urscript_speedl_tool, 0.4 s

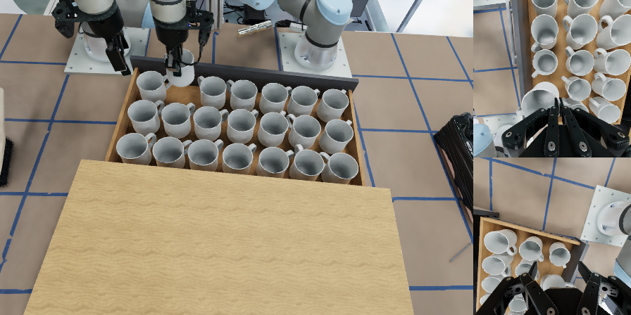R -246 587 610, 9 99 8, -21 -6 98, 87. L -116 608 604, -1 100 0, -7 0 -100, 7. Camera 795, 6 87 49, 100 -7 0

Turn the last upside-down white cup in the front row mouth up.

speedl(in_tool([0.000, 0.000, 0.000, 0.00, 0.00, 0.00]), a=5) # right
rq_move(0) # right
speedl(in_tool([0.001, -0.003, 0.059, 0.11, 0.03, -0.10]), a=5) # left
rq_move(255) # left
